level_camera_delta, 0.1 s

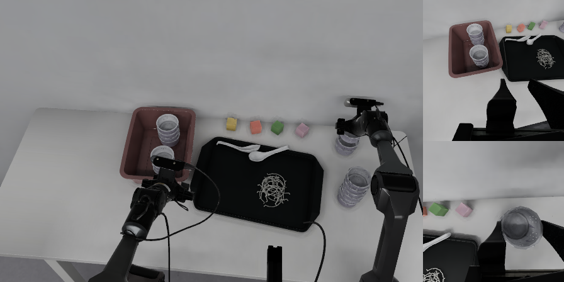R 476 1131 855, 5 87 49, 99 0 -10, 76. L -105 1031 587, 20 75 63, 95 0 -31, 50. Camera 1237, 0 81 58, 100 0 0

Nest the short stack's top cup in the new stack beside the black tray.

R499435492502500500489 L500500500500500500501
